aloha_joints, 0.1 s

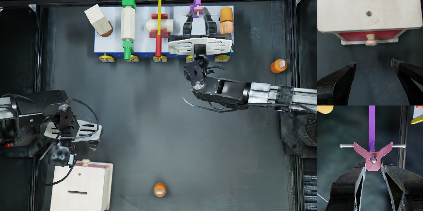R joints -12 10 16 -76 72 -69, 285 -101 223, 94 -3 -35, 2 100 -3, 23. L joints 13 -10 46 144 -70 -55, -66 238 86, -57 5 -82, 7 100 1, 57. Camera -5 -37 868, 8 6 -99, 0 -100 -6
[0.227, -0.170, 0.804, 2.514, -1.214, -0.960, 0.94, -0.218, 0.181, 0.283, -1.320, 1.255, -1.198, 0.37]

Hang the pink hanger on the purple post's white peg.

[0.227, -0.170, 0.804, 2.514, -1.214, -0.960, 0.94, -0.224, 0.179, 0.290, -1.319, 1.237, -1.201, 0.20]
